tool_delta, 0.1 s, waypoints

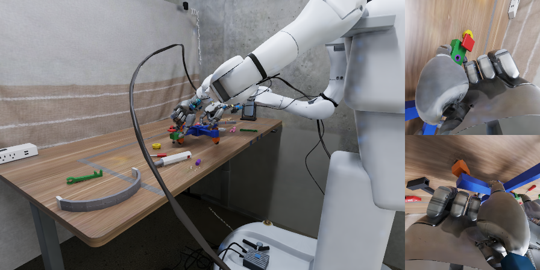R 19 267 1109, -29 91 -31, 73 -1 -69, 24, tips -48 -146 233, -46 -178 233, -20 -142 134, 1 -143 131, 21 -149 123. L -118 272 977, -51 71 -48, -69 0 73, 31, tips -66 145 219, -66 188 220, -32 149 122, -11 151 120, 9 157 112. Camera 329, 0 27 96, 100 0 0

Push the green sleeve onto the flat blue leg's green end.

R503500507501500499476t500500500i500500500 L495500506500504499469i500500500
